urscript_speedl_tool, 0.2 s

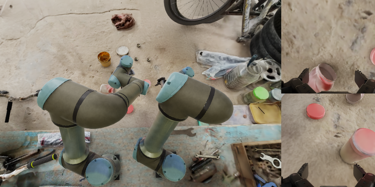R 151 1028 439, -51 86 -4, -27 -12 95, 87. L -141 1004 476, -24 97 -3, 45 8 -89, 87. Camera 1132, 2 93 38, 100 -2 0

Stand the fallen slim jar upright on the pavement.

speedl(in_tool([0.052, -0.097, -0.034, 0.44, -1.15, -0.59]), a=5) # right
rq_move(0) # right
speedl(in_tool([-0.163, -0.044, 0.083, 0.23, -0.20, 1.39]), a=5) # left
rq_move(0) # left
